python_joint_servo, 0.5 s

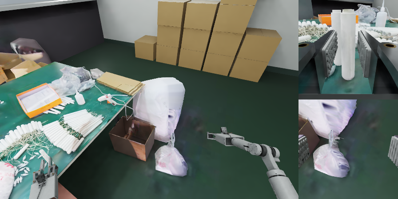R joints -97 96 111 -99 26 46 -12, 610 -412 25, 74 4 -67, 3 -100 -2, 81. L joints 96 96 -55 -53 102 77 -145, 417 517 57, 90 43 1, 43 -90 0, 24. Torso joints 180. Base. Camera 57 1 755, 77 0 -63, -1 -100 0
right.servo_j([-1.693, 1.677, 1.929, -1.734, 0.451, 0.798, -0.208])
right.gripper.move(0.081)
left.servo_j([1.680, 1.674, -0.959, -0.924, 1.777, 1.345, -2.532])
left.gripper.move(0.024)
torso.move(0.180)
base.move(0.000, 0.000, 0.000)

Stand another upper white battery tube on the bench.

left.servo_j([1.696, 1.676, -0.954, -0.951, 1.781, 1.349, -2.517])
left.gripper.move(0.026)
